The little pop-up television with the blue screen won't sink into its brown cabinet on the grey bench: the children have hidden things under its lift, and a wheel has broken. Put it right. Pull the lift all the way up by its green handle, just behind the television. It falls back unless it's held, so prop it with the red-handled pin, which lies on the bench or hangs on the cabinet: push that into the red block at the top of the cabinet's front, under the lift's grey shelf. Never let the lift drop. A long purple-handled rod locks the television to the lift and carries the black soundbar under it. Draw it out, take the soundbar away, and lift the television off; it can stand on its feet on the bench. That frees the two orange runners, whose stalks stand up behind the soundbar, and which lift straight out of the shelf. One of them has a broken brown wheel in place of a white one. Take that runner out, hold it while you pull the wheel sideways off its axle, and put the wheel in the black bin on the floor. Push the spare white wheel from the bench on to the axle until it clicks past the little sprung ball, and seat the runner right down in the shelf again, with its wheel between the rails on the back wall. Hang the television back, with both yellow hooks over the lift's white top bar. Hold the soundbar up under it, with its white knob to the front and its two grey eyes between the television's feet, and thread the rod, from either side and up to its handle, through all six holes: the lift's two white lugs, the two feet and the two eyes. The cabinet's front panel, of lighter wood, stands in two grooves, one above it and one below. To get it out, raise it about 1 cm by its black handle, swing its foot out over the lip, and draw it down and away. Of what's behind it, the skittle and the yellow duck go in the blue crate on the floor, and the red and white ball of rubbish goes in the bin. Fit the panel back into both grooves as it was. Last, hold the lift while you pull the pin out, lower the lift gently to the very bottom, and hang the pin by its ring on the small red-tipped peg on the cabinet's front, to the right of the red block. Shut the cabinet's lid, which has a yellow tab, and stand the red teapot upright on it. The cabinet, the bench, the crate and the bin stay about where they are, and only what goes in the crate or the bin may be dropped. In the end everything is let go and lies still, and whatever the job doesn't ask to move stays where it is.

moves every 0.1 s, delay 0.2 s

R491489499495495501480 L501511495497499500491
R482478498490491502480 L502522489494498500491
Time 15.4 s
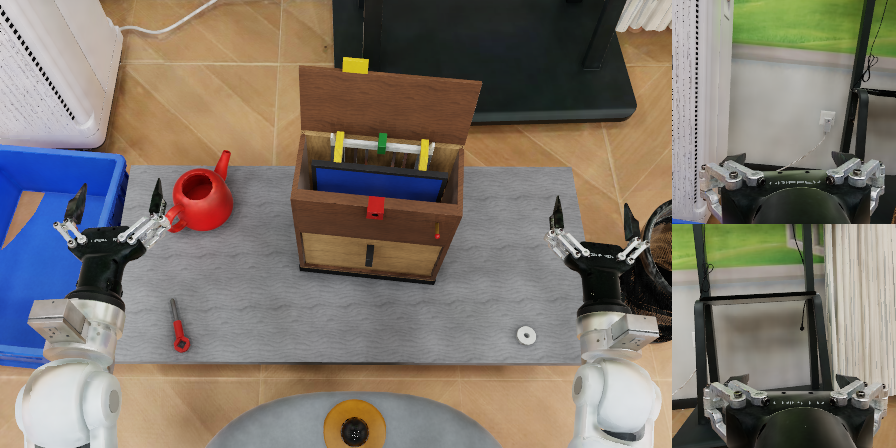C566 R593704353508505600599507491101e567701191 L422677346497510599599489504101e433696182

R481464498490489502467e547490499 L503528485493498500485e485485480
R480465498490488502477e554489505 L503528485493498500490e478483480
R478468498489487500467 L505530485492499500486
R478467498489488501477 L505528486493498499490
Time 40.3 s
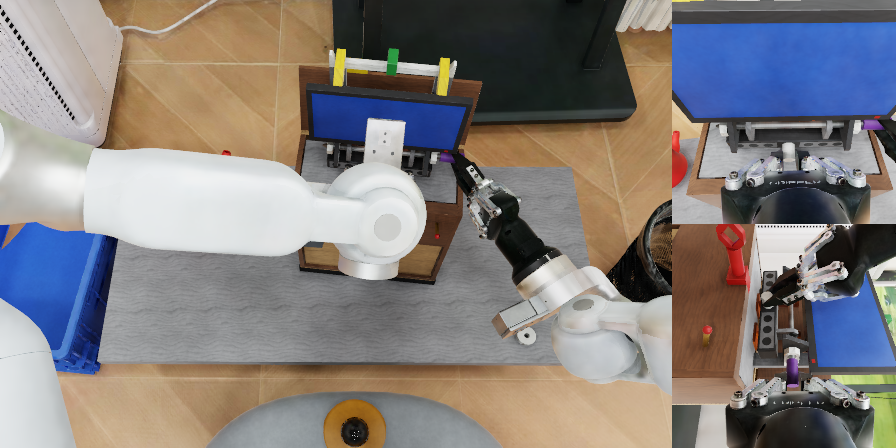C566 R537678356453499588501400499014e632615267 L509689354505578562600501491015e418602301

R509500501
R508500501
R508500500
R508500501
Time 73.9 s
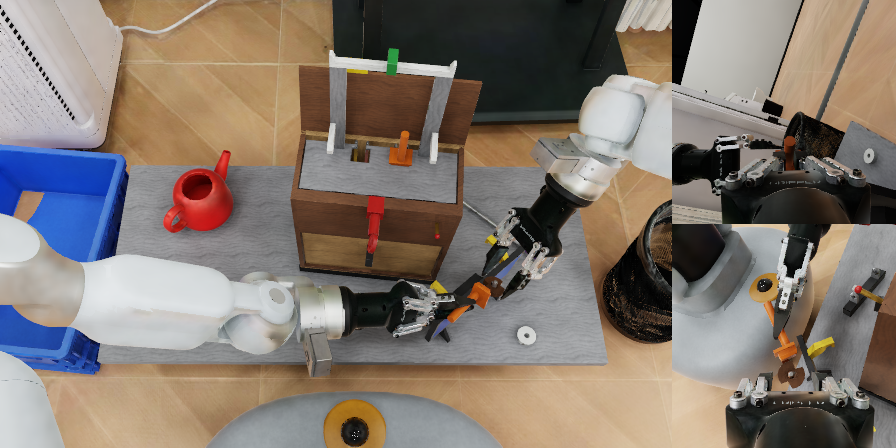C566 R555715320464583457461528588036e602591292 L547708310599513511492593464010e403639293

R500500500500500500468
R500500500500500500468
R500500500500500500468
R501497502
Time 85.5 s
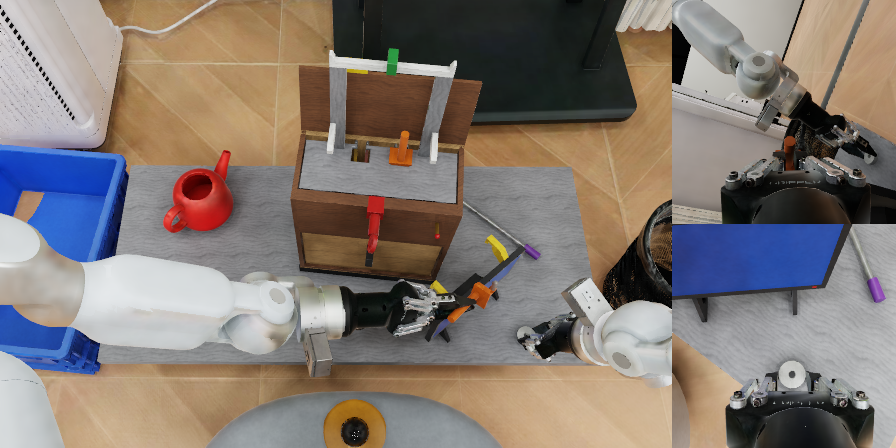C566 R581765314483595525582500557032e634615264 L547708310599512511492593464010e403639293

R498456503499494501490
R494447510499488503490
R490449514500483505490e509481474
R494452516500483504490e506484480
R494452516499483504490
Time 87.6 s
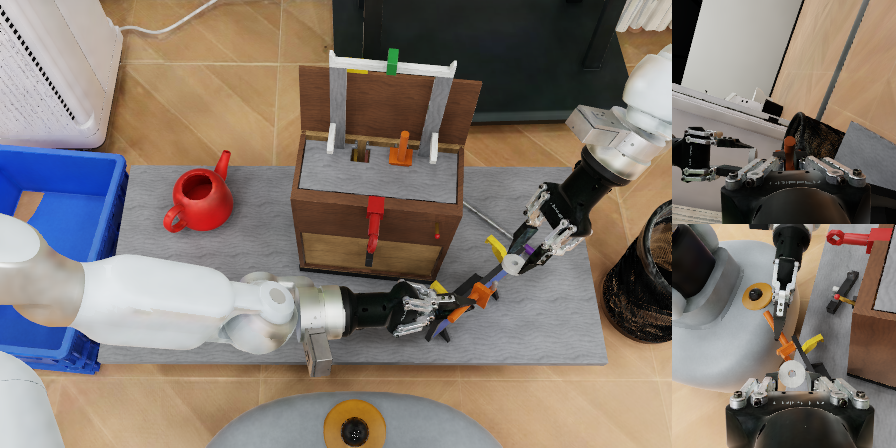C566 R559702324462584460467528590032e616593281 L547708310599512511492593464010e403639293

R497507497
R498508496500499500490e492497505
R498507496499498500490e491495506
R498506497
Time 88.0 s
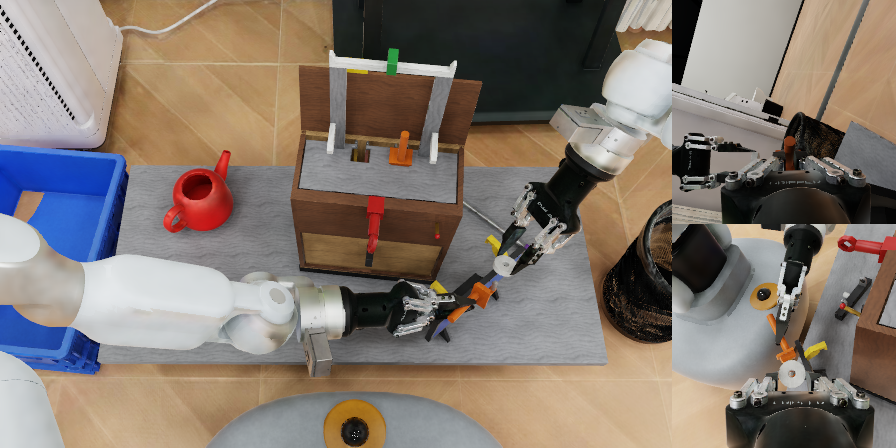C566 R557704324463583459463527589032e613594285 L547708310599512511492593464010e403639293

R497506498
R497506497500499500490
R498504497
R498502498
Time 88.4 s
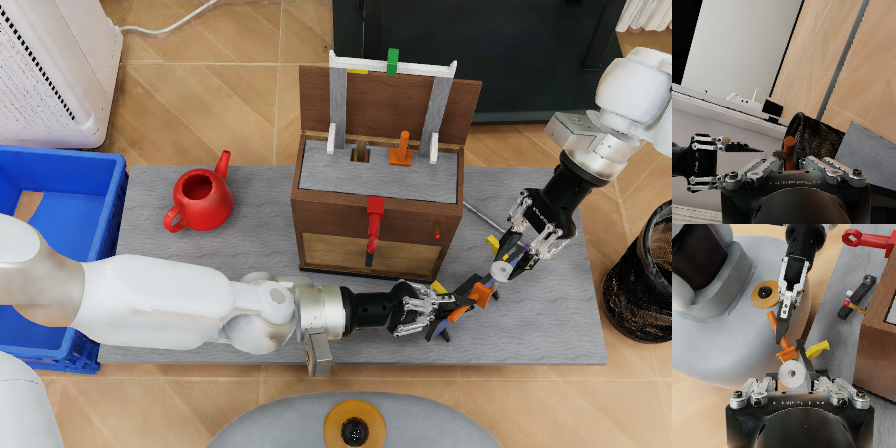C566 R556706323464583458462528588032e611593286 L547708310599512511492593464010e403639293

Re496497502
Re496497502
hold
R499499500
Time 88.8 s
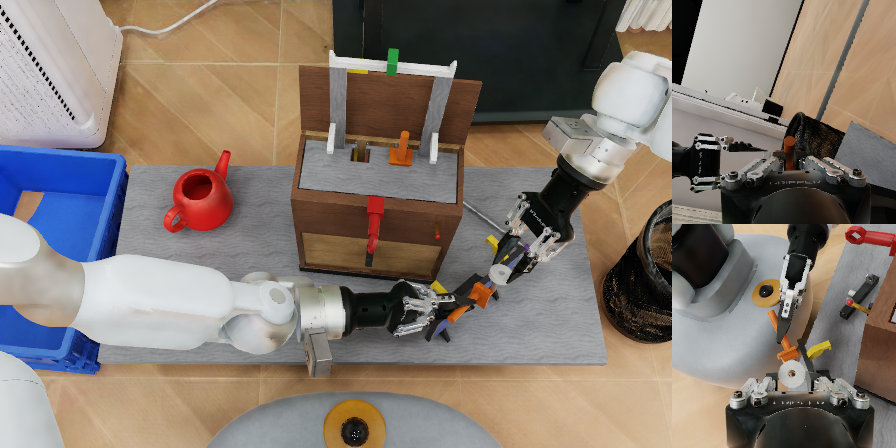C566 R556707322464583458462528588032e610593287 L547708310599512511492593464010e403639293

R499499500
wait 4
R499503500
R499506499
R500506498
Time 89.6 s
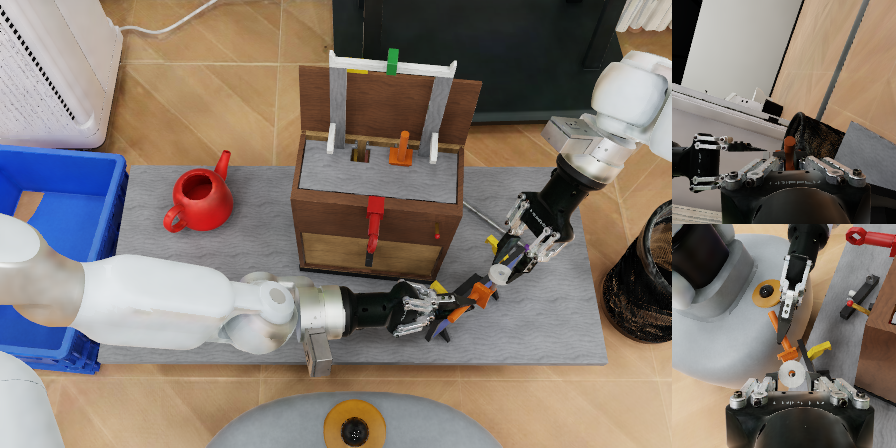C566 R556707322464583458461528588032e610593287 L547708310599512511492593464010e403639293

R501507498
R500508498500499500490
R500508498e493498505
R501507498e493496504
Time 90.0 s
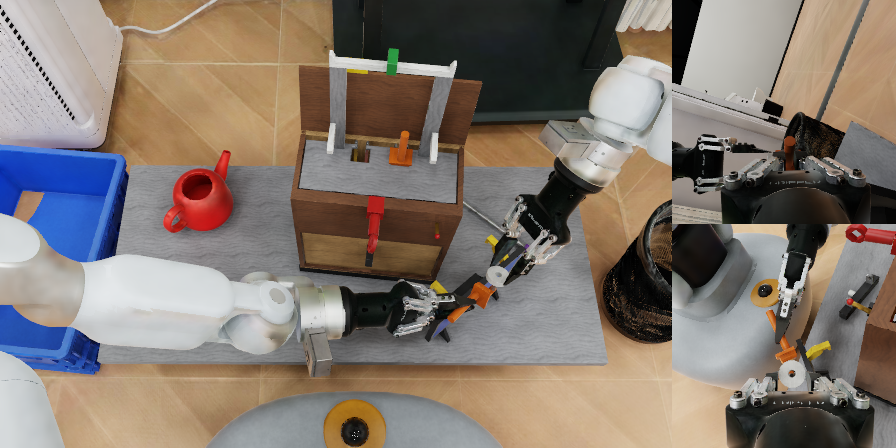C566 R555709322464583458461528588032e609593288 L547708310599512511492593464010e403639293

R502505499
R501505499
R499505498
R500507497
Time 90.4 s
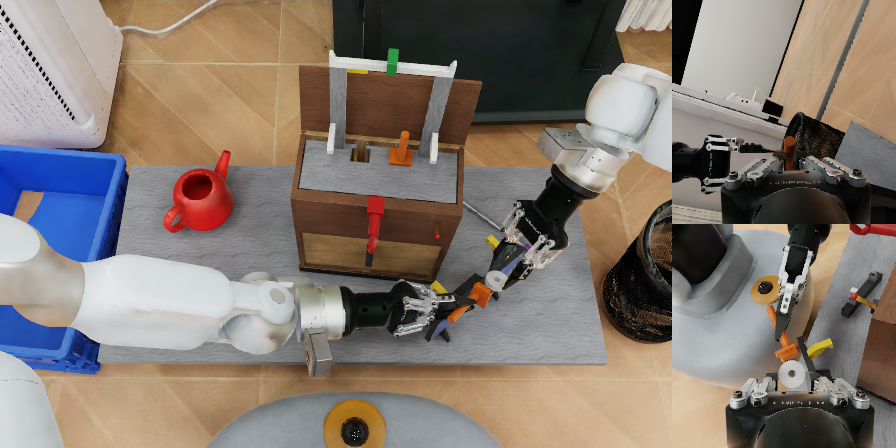C566 R555711322464583458461528588032e608593289 L547708310599512511492593464010e403639293

R500507497
R500507497
R500506497e495498503
R500507497e494498504
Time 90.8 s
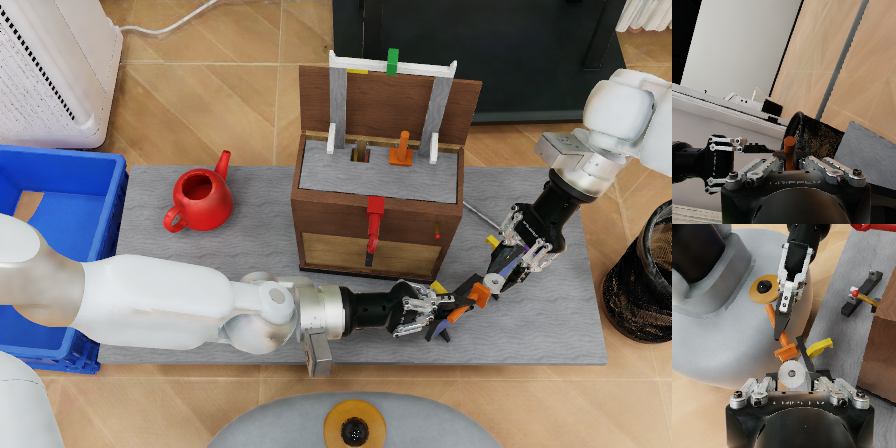C566 R555713321464583458461528588032e607593289 L547709310599513511492593464010e403639293

R501506497
R501505498
R500506497
R501506497
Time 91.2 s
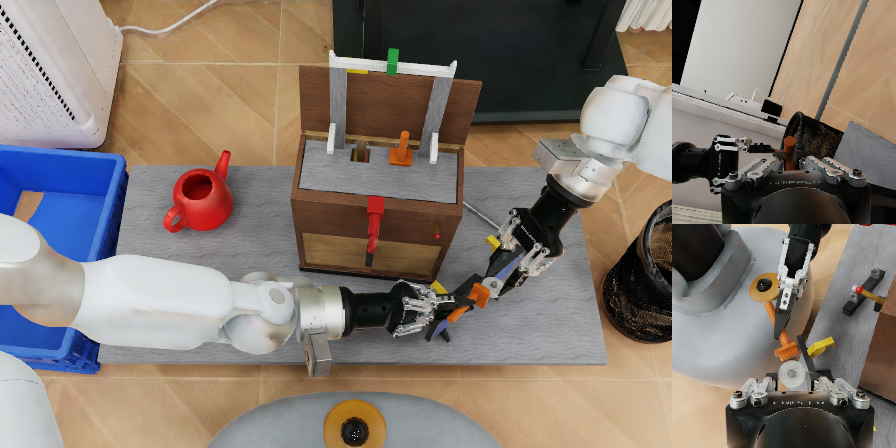C566 R555715320464583458461527588032e606593290 L547709310599513511492593464010e403639293

R501505497 L501498500
R500500500 L501497500
L501497500
L501498500
L501498501
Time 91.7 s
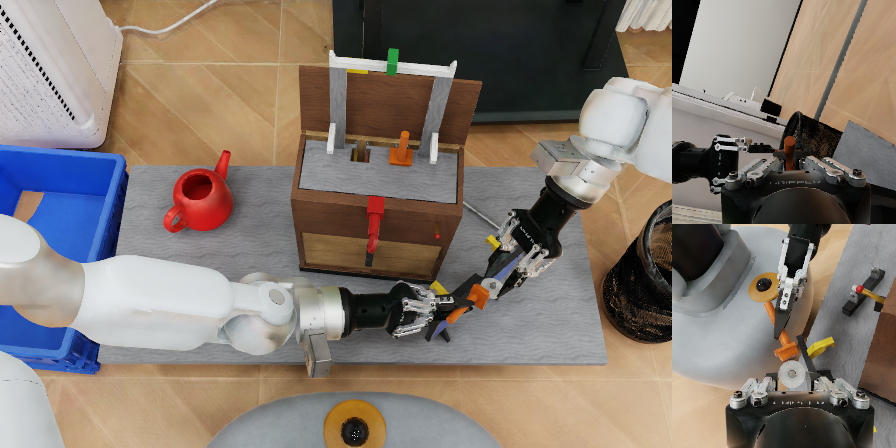C566 R555715320464583458461528588032e606593290 L547709310599513511492593464010e403639293

hold
R500501500500500500514
R500501500500500500514
R500501500500500500512
L498508497
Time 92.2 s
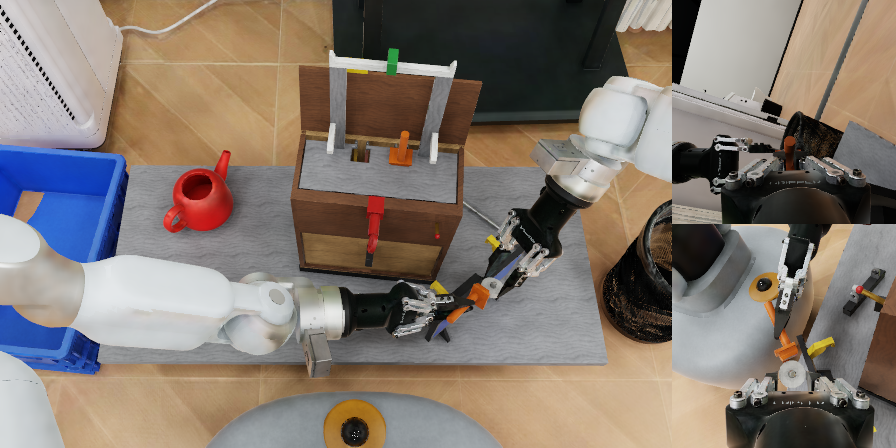C566 R555715320464583458461528588042e606593290 L548707311599511511494593465010e403639293

R506489507 L497507497
R512477514 L498505499
R513487525507497504482 L490494502493495499490
R512504529513493507482 L481483504487491497490
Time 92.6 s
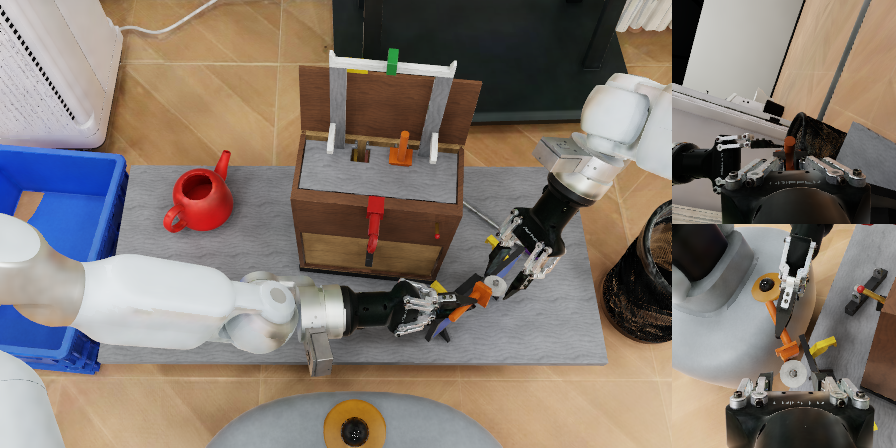C566 R557711322465583456460529587045e606593290 L548708310599512511493593464010e401638292

R509509516508495504487 L478476504485490496490
R503506505503499501500 L479474504485490496490
R501504502502499501500 L479474504484490496490
R501504501 L479474504484490496490
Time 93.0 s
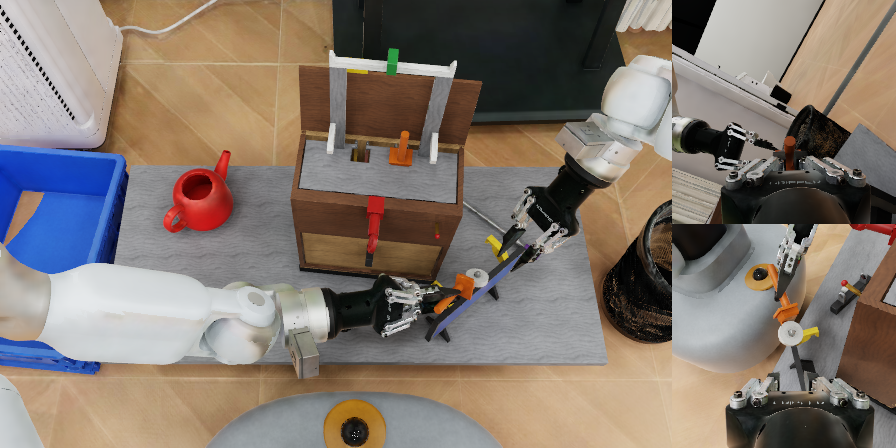C566 R560713329462585464453516587028e608594289 L539701313597512523503584445010e393635286

R502504501501499500500 L479474504485489496490e473492473
R502504502502498500500 L479474504485489496490e474493471
R500504502 L480474503485490496490
R500504501502499500500 L480474504485490496490
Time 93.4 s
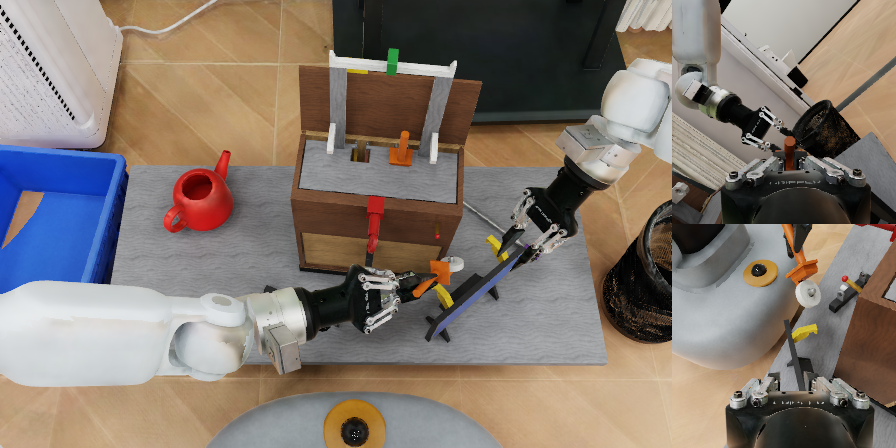C566 R560714330462586465451513586028e608595289 L530692316593514535517568428010e383631276

R501504502502498500500 L481473507485490497490
R501503501 L483475509485490498490
R501505501501499500500 L485474513487488499490
R501505501502498500500 L487476515488487501490
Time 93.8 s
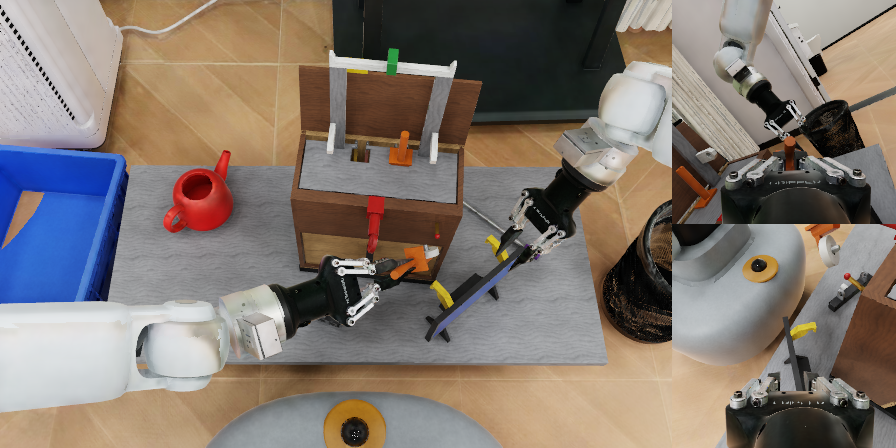C566 R560716330462586466449512586028e608595290 L521683320587521545531548418010e376626267

R500504501 L490476517488487502490
R500504501502498501500 L492476520489487503490e499494499
R501504502e507507497 L494478523490487504490e504495507
R501504501501499500500e508508497 L496479524490487504490
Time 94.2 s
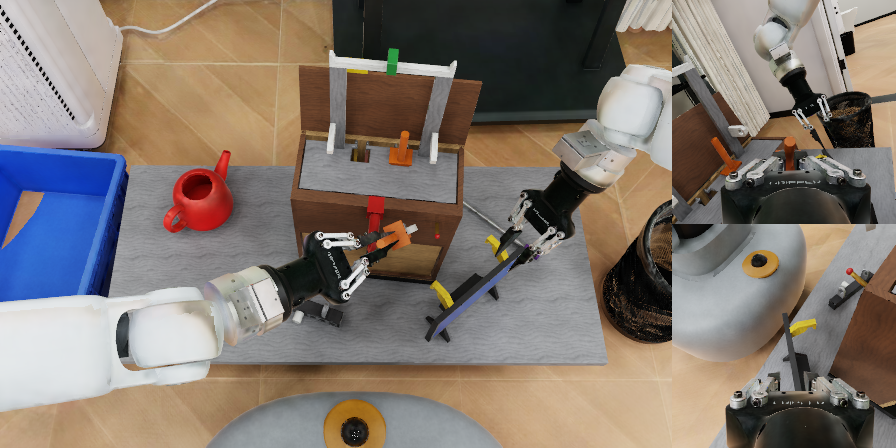C566 R560718331463587468447509584028e608596290 L515677328575535556546534418010e374621264

R500504501501499500500 L498481524491487504490
R500504501502498501500 L497482524492486504490
R500504501 L496486522491485502490
R501504500501499501500 L496487521491485501490
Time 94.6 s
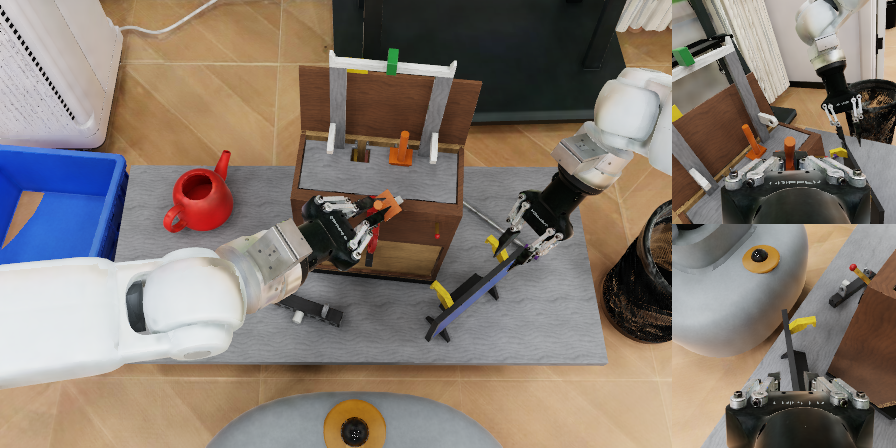C566 R560719332463588469445507583028e609598289 L512672337559549564561524425010e378618271

R501504501501498500500 L495491519492484500490
R501504502501498500500e506510498 L495493519493484500490
R500504502501498501500e508511497 L496497515492484499490e521488522
R499504501501499501500 L495496515493483498490e522489521
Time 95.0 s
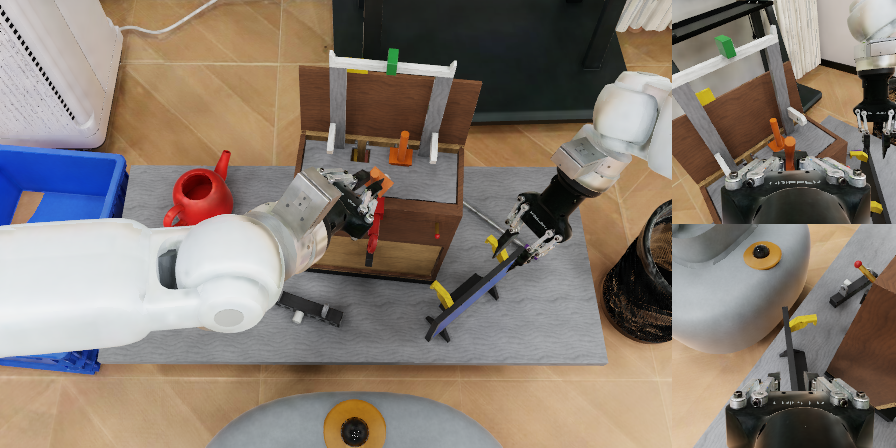C566 R560721332464588469443506582028e610599289 L509670344543559568577515438010e386615281

R501505501502498500500 L494498514493483499490
R500504501 L494499513493483499490
R500504500501498501500 L494498515493482498490
R500504500e506510498 L494499514493482498490
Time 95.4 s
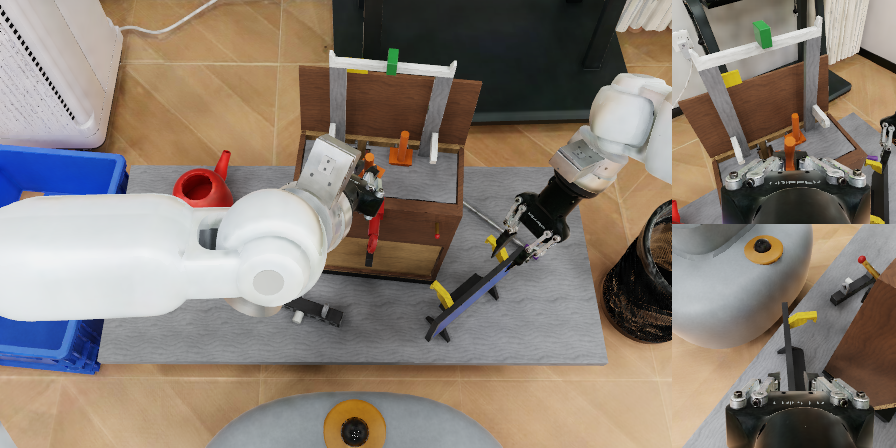C566 R560722333464588470441503581028e611602289 L506671349526567570591507459010e395612289

R501505501501498501500e507511497 L494498515493483499490
R500504502 L495499514493483499490
R501504502501498500500 L497500520495486498490e519481509
R501504502 L499502522497491499490e514479505
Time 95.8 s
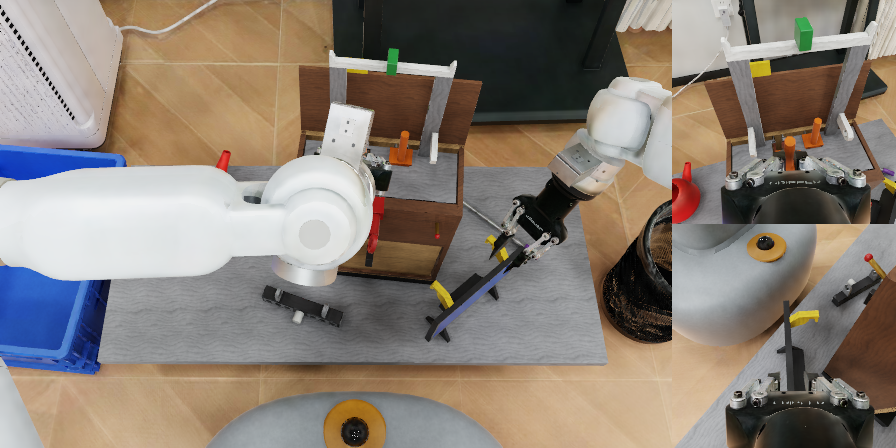C566 R560724333463588470439502579028e612605289 L502672354510574566599502483010e403609295

R499502501501499500500e505507497 L495501519499495500490
R500502501e507509496 L499503513
R500501500501500501500 L500503512e505490500
L500504511e506487500
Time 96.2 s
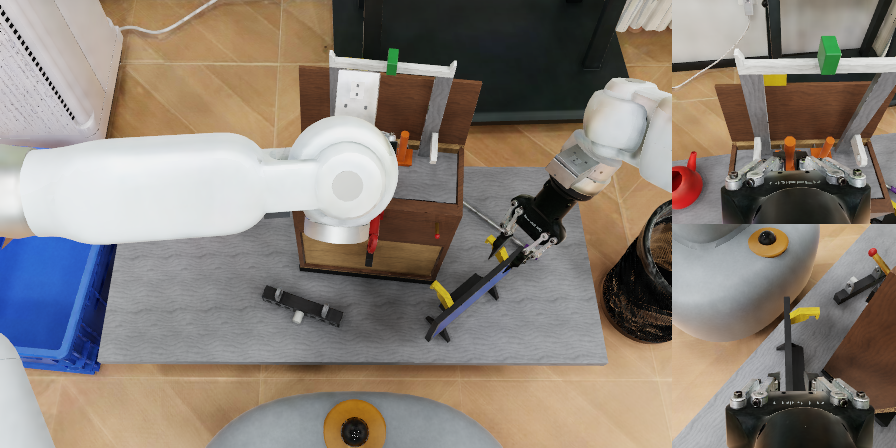C566 R560725333464589470437501578028e613607289 L502672360506576565600500491010e408604297

R501501500 L498501510
R500501500500499501500 L499502509
L500502508
R501501501e504507497 L500502508
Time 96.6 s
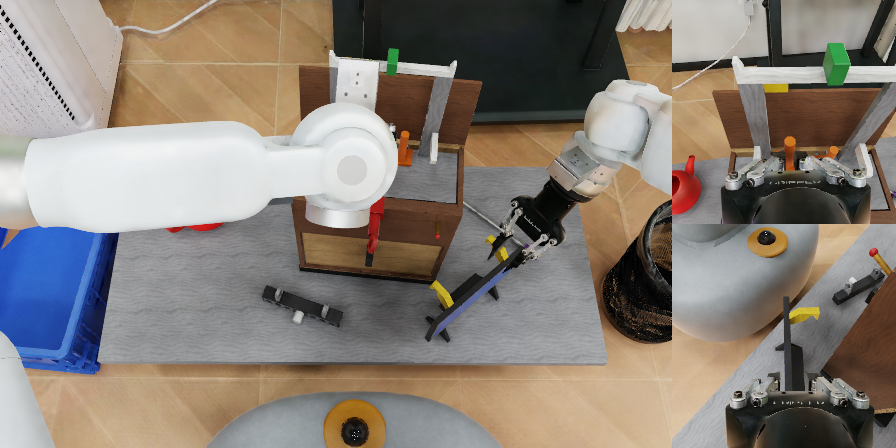C566 R559726333464588471437500578028e614608288 L503674364506576565600500491010e410602297

R501501501e505508497 L500503507e505494501
L500503504e504493501
L499500503
hold
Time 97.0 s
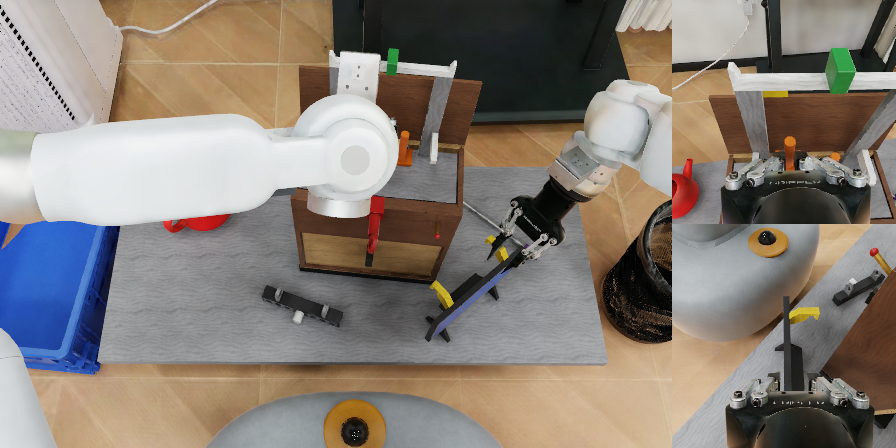C566 R560726333464588471437500577028e615610288 L503674366506576565600500491010e410601297

hold
hold
hold
hold
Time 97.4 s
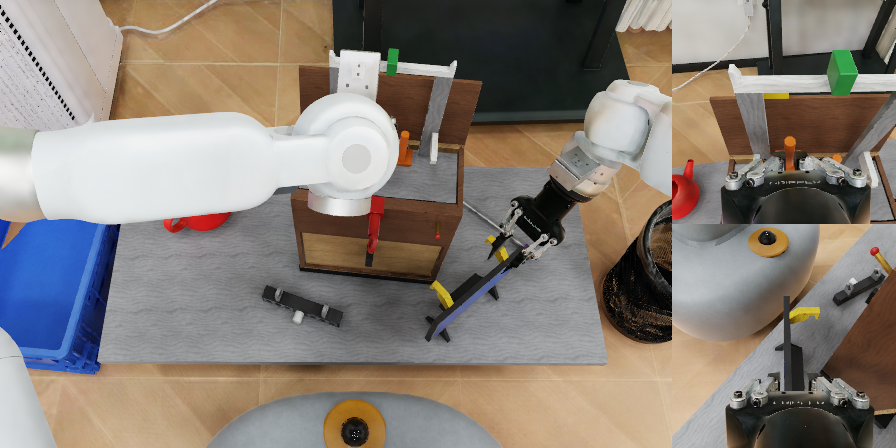C566 R560726333463588471437500577028e615610288 L503674367506576565600500491010e411601297

hold
L500503500
L500506500
L500507500
L500509499
L500509499
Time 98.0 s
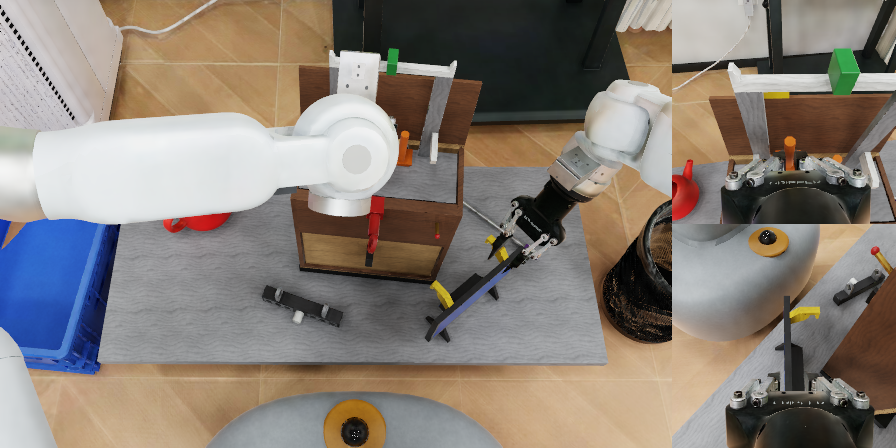C566 R560726333464588471437500577028e615610288 L503676367506576565600500491010e411601297

L500509499
L501509499e504498501
L501509499500500501490e504497502
L500508499
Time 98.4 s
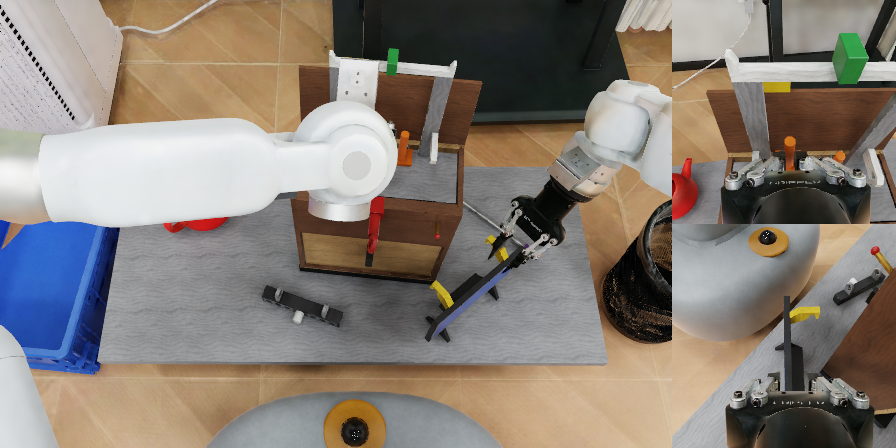C566 R560726333464588471437500577028e615610288 L503679367506576565600500491010e411602298

L500507500
L499508500
L499509500
L500509500
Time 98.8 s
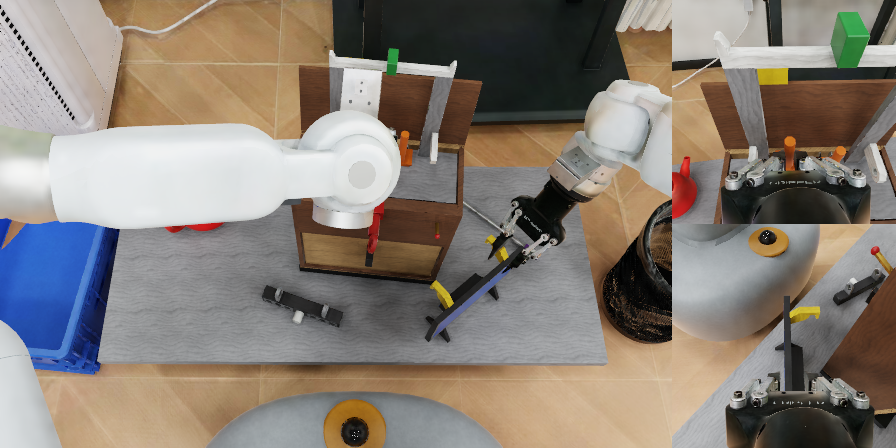C566 R560726333464588471437500577028e615610288 L503681367505576565600501491010e412602298

L500509500
L500509500
L500509500
L500509500e502498501
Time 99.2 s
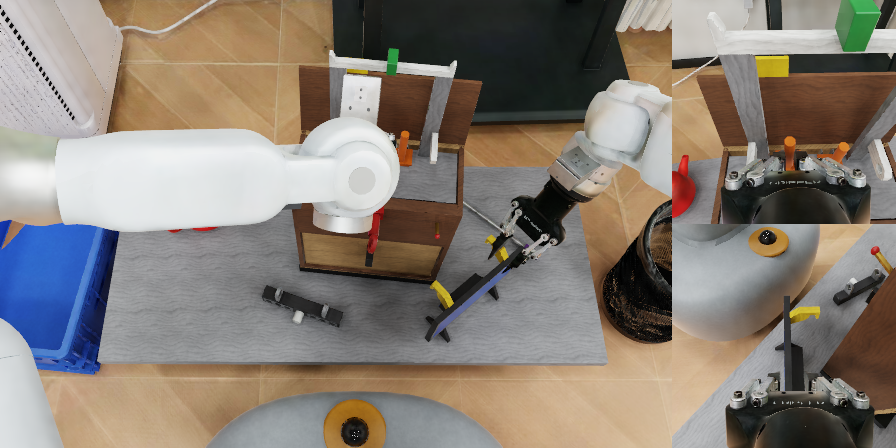C566 R560726333464588471437500577028e615610288 L503684367505576565600501491010e413603299

L500509500e502498501
L499507501
L500507501
L500505500
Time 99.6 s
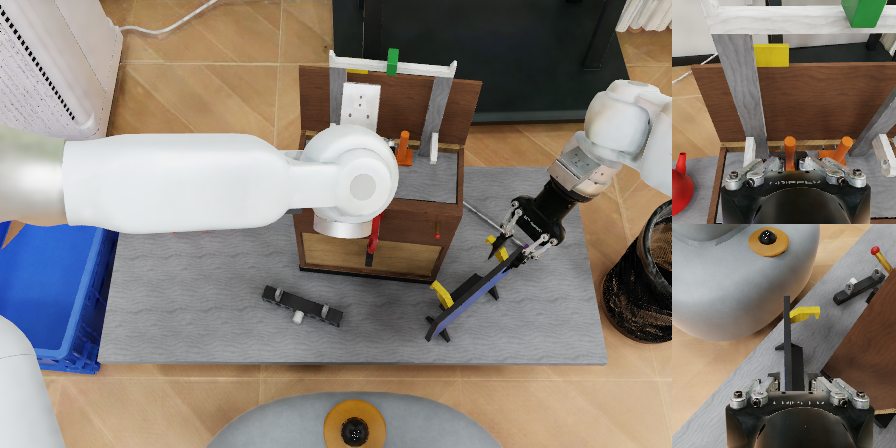C566 R560726333464588471437500577028e615610288 L503687367505576565600501491010e413603299

L499503500
L499502500
L500502499
L500502499
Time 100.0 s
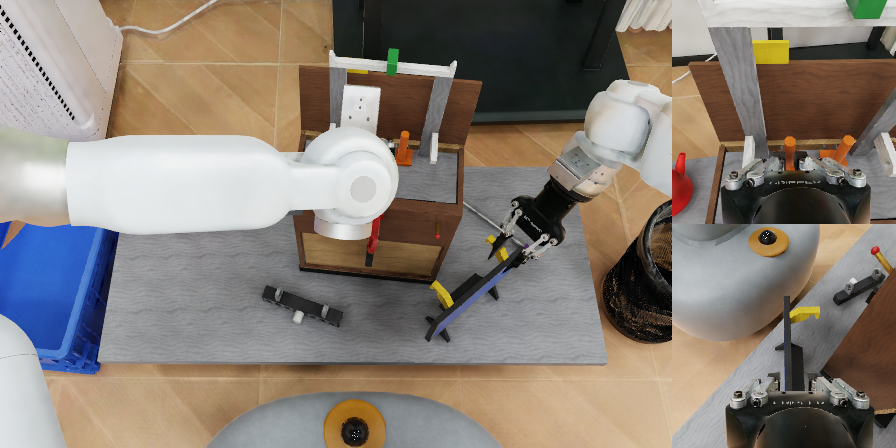C566 R560726333464588471437500577028e615611288 L503688367505576565600501491010e414603299

L499502500
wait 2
R496511494501499499500 L500502499501500500514
R491523488 L500501499501500500512
R490522485 L499493491500500500510
R493515489 L498485486
R494509495e501511500 L500481487
R496505496e502510499 L501487493
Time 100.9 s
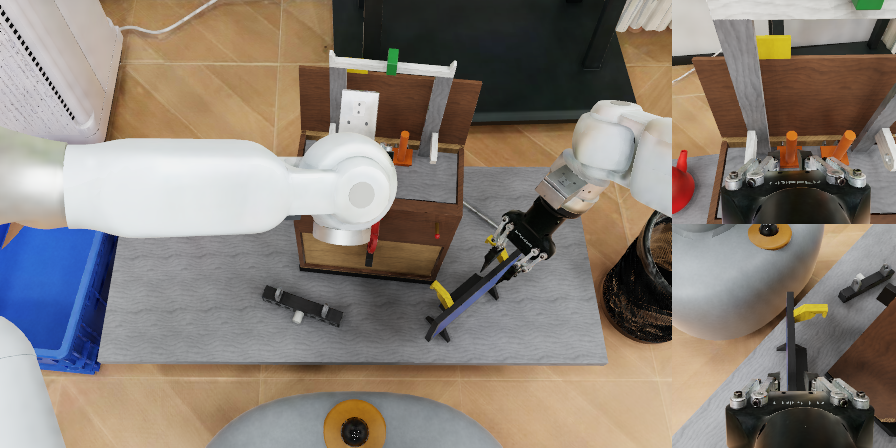C566 R557733330465589471436499577028e615613288 L502686364505576565600501491021e413603299

R496501497 L501490494
R498500499 L500490494
L500489494
L500490495e499489497
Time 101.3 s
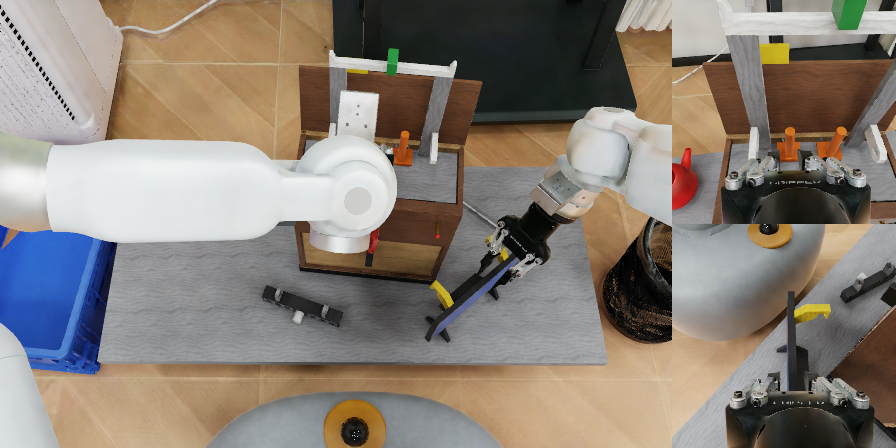C566 R557735329465589471436500577028e615615288 L502683361505576565600501491021e412600298

L500491495e500489497
L500491495
L500493494
Re502506498 L500493496
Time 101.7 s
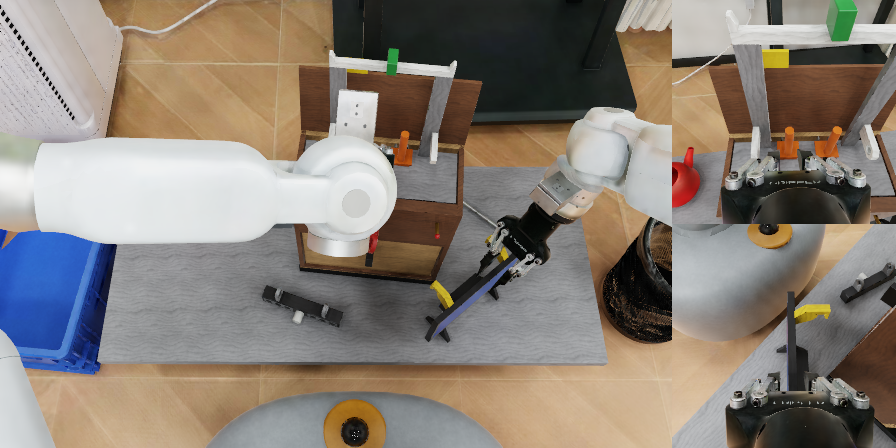C566 R557735329465589471436500577028e615615288 L502680359505576565600501491021e411598297

R499501500500499500472e503507498 L501495498
R499501500500500501472 L501496500
R501500500500500500483 L500497500
R501500501500500500490 L500497500
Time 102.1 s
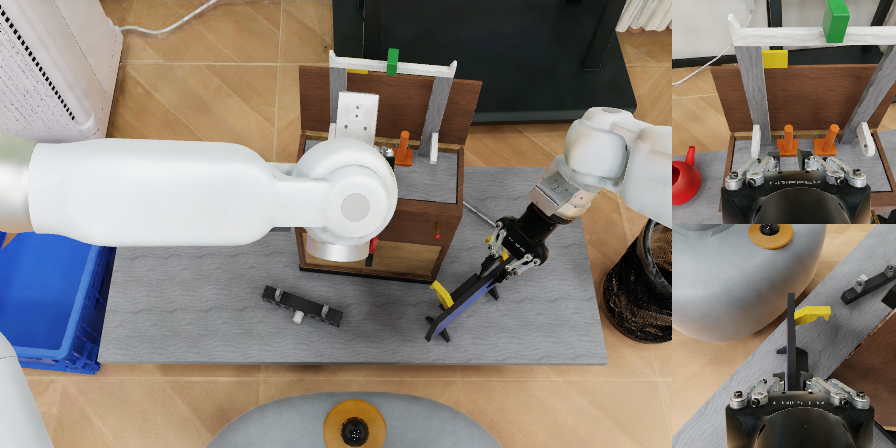C566 R556735329465589471435499576010e616616287 L502679358505576565600501491021e411597296

R501500501500500500490 L500498500
R501500500500500500490 L500498500
L500498500
hold
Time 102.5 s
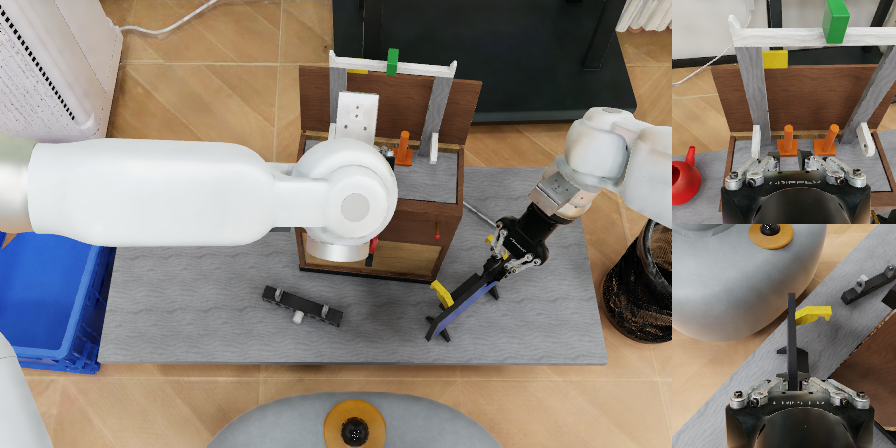C566 R556735329464589471436499576010e616616287 L502678358505576565600501491021e411597296

hold
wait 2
R499486500 L501503488496502495500
R498471499 L502507476492504489500
R492463500499504501490 L500511470491504488500
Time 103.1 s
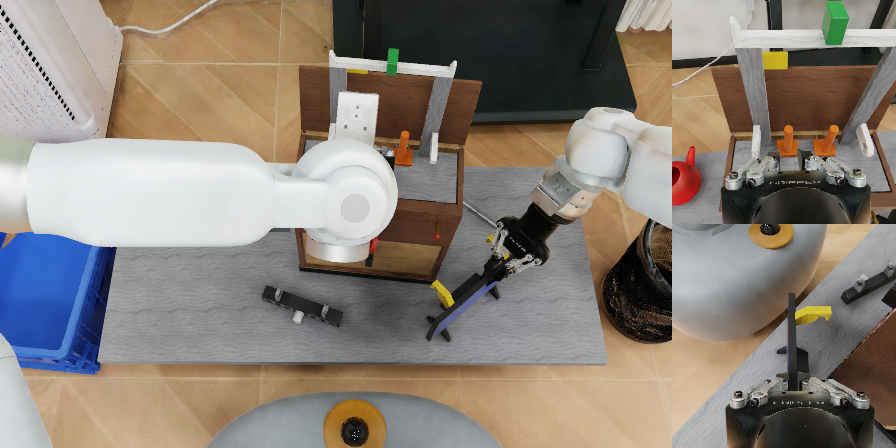C566 R557734328465589470435501576010e617615286 L502678357508576564599498490021e408598295

R488463498498507502490 L499513469491504489500
R487465494498508502490 L498515471492504491500e469530482
R486465493498508502490e514491483 L494517473493503492500e471532482
R485465493498508503490e513492484 L492520474494503494500
